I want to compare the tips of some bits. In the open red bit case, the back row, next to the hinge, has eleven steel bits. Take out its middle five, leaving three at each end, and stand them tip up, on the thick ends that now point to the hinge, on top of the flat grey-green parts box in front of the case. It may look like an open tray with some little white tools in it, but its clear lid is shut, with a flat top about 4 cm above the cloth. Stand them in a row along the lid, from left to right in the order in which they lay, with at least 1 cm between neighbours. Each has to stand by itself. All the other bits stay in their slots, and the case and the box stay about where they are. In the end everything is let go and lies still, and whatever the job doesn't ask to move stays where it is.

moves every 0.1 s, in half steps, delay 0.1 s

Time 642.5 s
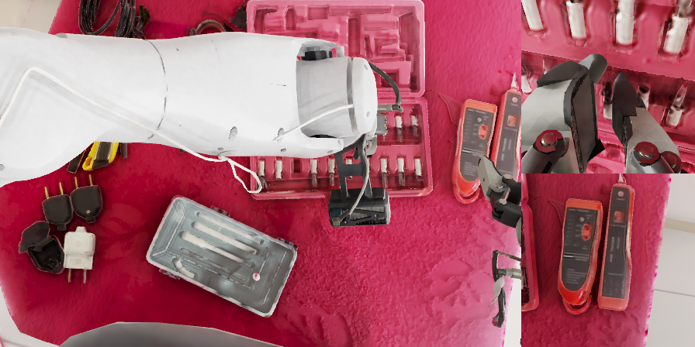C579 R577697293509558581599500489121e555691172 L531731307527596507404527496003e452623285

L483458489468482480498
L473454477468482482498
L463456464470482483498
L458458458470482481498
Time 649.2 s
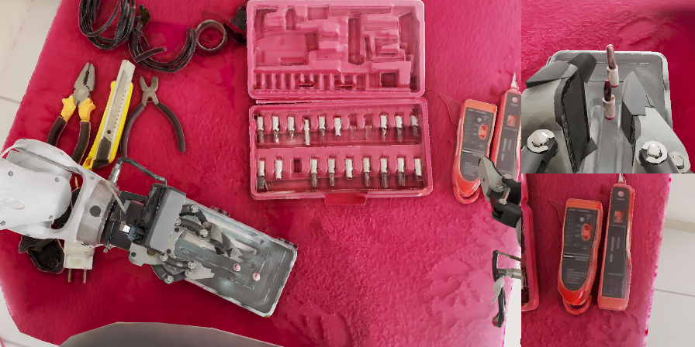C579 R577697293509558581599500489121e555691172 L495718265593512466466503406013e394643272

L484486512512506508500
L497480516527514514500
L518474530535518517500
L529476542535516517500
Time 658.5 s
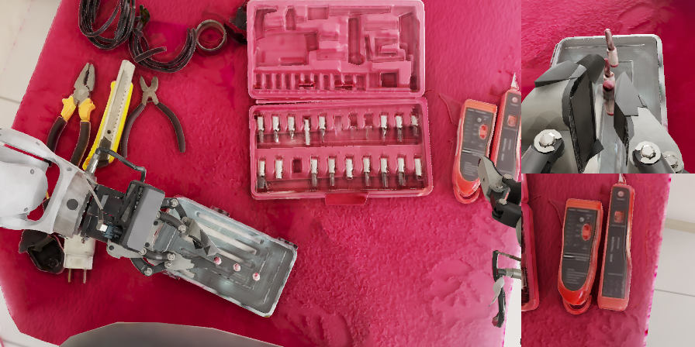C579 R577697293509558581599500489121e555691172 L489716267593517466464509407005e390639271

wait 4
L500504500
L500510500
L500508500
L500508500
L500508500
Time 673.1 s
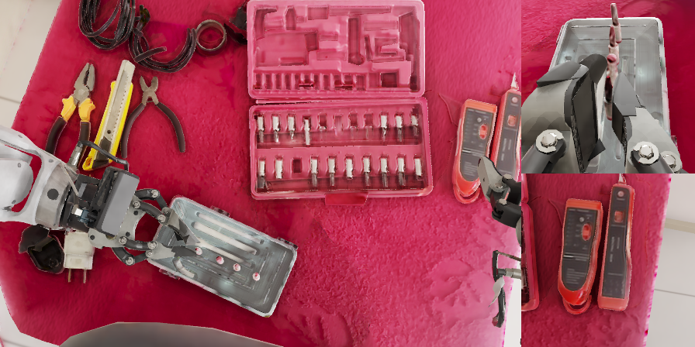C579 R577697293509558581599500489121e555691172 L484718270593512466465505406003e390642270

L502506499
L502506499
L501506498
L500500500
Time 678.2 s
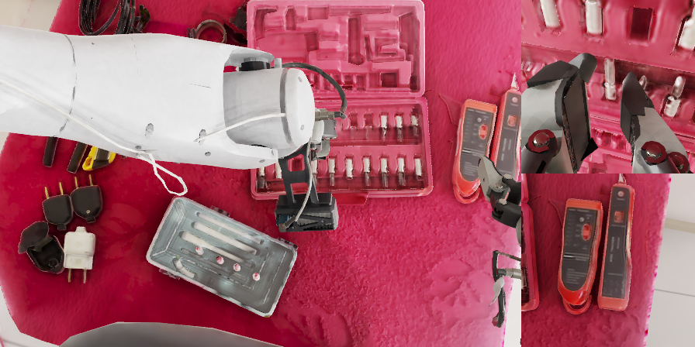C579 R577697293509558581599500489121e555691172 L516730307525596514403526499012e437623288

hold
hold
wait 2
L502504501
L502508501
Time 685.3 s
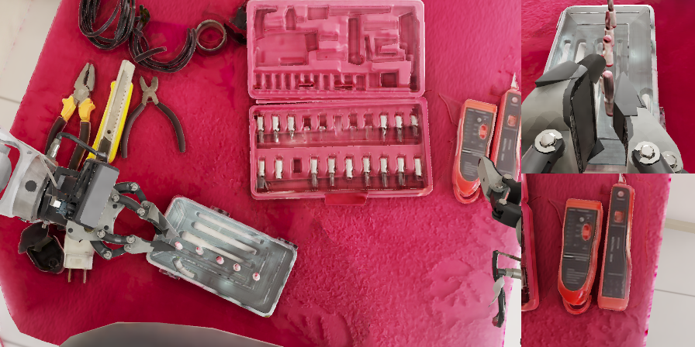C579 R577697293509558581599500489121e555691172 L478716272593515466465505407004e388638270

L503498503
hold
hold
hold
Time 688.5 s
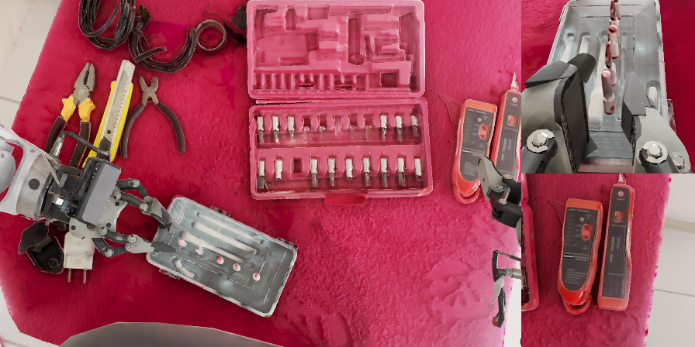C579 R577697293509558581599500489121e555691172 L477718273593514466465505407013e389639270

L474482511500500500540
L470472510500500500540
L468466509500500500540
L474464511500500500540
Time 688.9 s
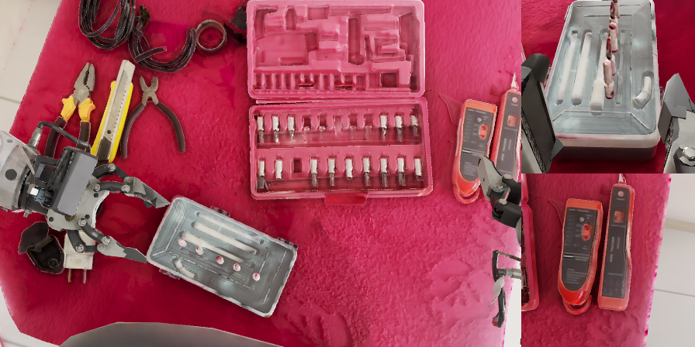C579 R577697293509558581599500489121e555691172 L471713275593514465464505407070e385635269

L481466509500500500540
L486468506500500500535
L486470504500500500522
L491474503500500500509
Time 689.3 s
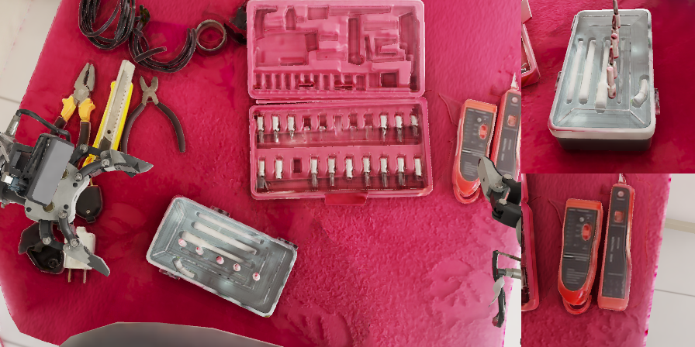C579 R577697293509558581599500489121e555691172 L468706276593514465464505407119e381631266

L493476502
L496482501e486494485
L498486501e488498486
L500492500
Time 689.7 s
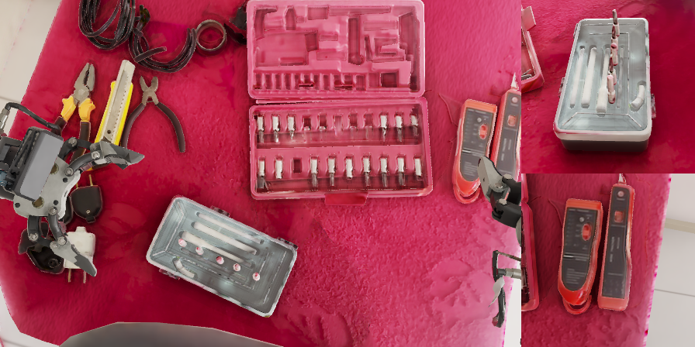C579 R577697293509558581599500489121e555691172 L466703276593514465464505407120e379629265

hold
hold
hold
hold
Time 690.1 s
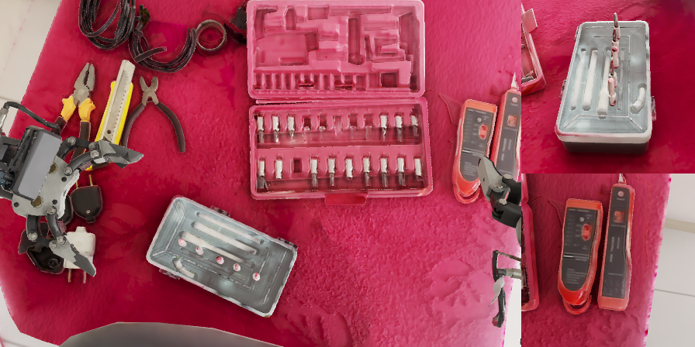C579 R577697293509558581599500489121e555691172 L467702276593514465464505407120e378629264

hold
hold
hold
hold
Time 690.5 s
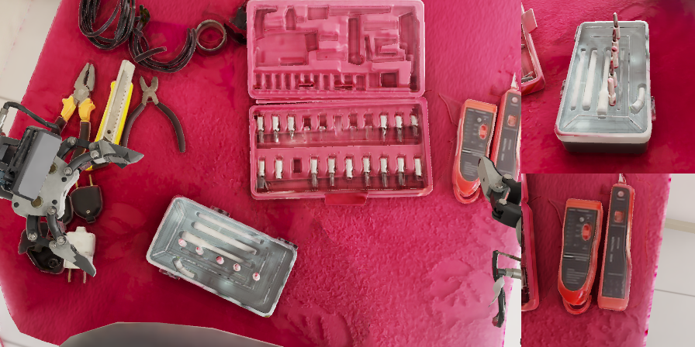C579 R577697293509558581599500489121e555691172 L467702276593514465464505407120e378629264

hold
hold
hold
hold
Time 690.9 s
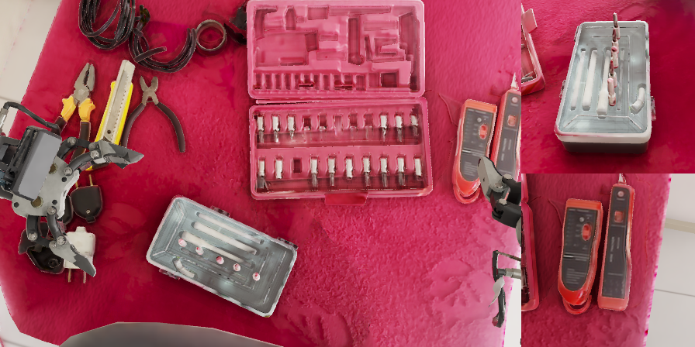C579 R577697293509558581599500489121e555691172 L467702276593514465464505407120e378629264

hold
hold
hold
hold
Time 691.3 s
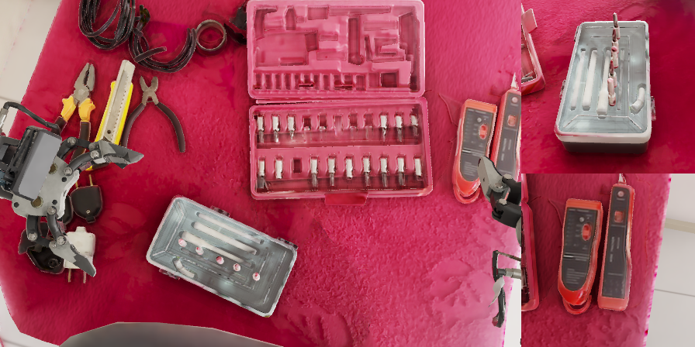C579 R577697293509558581599500489121e555691172 L467702276593514465464505407120e378629264

done
